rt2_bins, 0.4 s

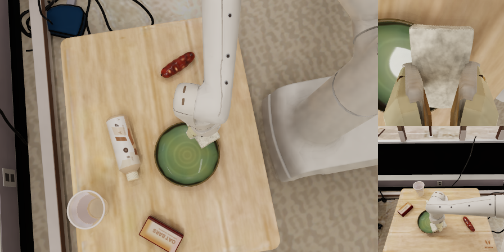R 429 7 92, 0 0 -100, -93 -38 0, 63. Camera 503 197 1048, -4 -21 -98, -98 18 0

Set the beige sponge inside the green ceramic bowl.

0 154 159 123 128 129 166 168
